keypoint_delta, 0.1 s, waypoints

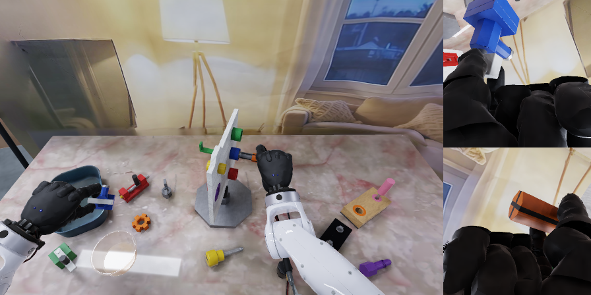R 121 516 470, -31 61 73, -24 69 -68, 21, tips -11 -133 178, -12 -169 181, -18 -134 104, -4 -136 98, 14 -135 95. L -299 499 319, 67 67 32, 6 -48 88, 8, tips 19 144 189, 15 163 177, 1 131 108, 14 131 99, 30 132 94. Camera 720, 0 71 71, 100 0 0

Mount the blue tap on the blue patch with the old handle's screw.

R500500500495514486505485514t500500500i500499500 L495499504509491499515481512t500501500i500500500
